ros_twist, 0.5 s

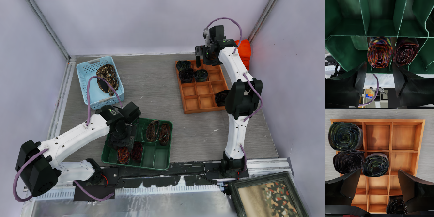R 542 -264 136, 56 5 -83, 8 -100 0, 85. L 105 169 99, -2 1 -100, -14 -99 -1, 54. Camera -104 8 873, 46 -3 -89, -5 -100 1

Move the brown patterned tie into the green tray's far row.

right_twist: {linear: {x: 0.000, y: -0.002, z: 0.000}, angular: {x: 0.00, y: 0.00, z: 0.00}}
right_gripper: {position: 0.086}
left_twist: {linear: {x: -0.001, y: -0.007, z: -0.017}, angular: {x: 0.02, y: -0.01, z: -0.02}}
left_gripper: {position: 0.055}
